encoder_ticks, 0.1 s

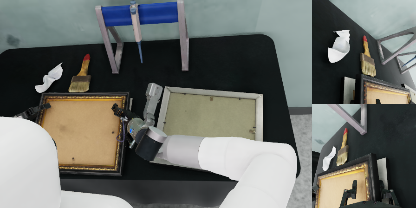R joints 52 26 -98 -90 119 -26 -21, 468 72 50, 69 55 -47, 3 -68 -74, 45. L joints -36 72 78 -71 -118 10 -35, 465 368 51, 69 -56 -45, -4 -65 76, 45. Camera 11 -208 875, 50 17 -85, 9 -99 -14
2641,2341,938,1025,3405,1749,1807,45,1640,2869,2931,1235,707,2165,1646,45

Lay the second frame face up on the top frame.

2671,2339,917,1011,3388,1752,1745,46,1639,2871,2931,1250,714,2168,1640,46
